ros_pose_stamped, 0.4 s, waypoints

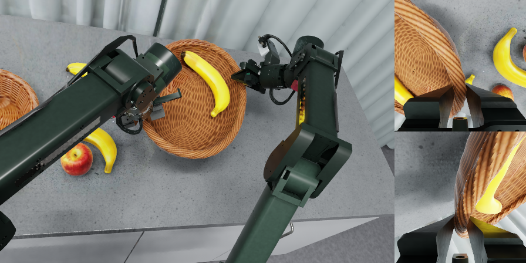R 504 -380 154, 53 45 -72, -5 86 50, 18. L 383 -122 153, 38 -24 -89, -16 93 -32, 16. Camera 0 0 728, 48 -34 -81, -17 -94 30
right_pose: {position: {x: 0.5045, y: -0.3804, z: 0.1536}, orientation: {x: 0.049, y: 0.927, z: 0.255, w: 0.272}}
right_gripper: {position: 0.0175}
left_pose: {position: {x: 0.3826, y: -0.1218, z: 0.1526}, orientation: {x: -0.111, y: 0.967, z: -0.146, w: 0.178}}
left_gripper: {position: 0.0160}

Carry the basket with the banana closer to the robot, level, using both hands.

right_pose: {position: {x: 0.3467, y: -0.3909, z: 0.1509}, orientation: {x: 0.048, y: 0.925, z: 0.259, w: 0.274}}
right_gripper: {position: 0.0000}
left_pose: {position: {x: 0.2235, y: -0.1335, z: 0.1481}, orientation: {x: -0.111, y: 0.967, z: -0.147, w: 0.177}}
left_gripper: {position: 0.0000}
